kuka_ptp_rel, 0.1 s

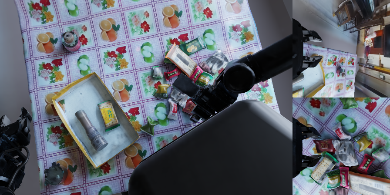R joints -47 -59 104 -121 -113 28 -59, 168 -191 29, 0 0 -100, 35 -94 0, 56. L joints 16 42 8 -125 56 54 17, 434 324 176, 74 -10 -67, -13 -99 0, 50. Camera 159 36 890, 17 -10 -98, -51 -86 0

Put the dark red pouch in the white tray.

R: PTP_REL {A1 0.14, A2 0.20, A3 0.07, A4 0.32, A5 0.21, A6 -0.09, A7 0.19}
R: GRIP(56.3)
L: GRIP(51.1)
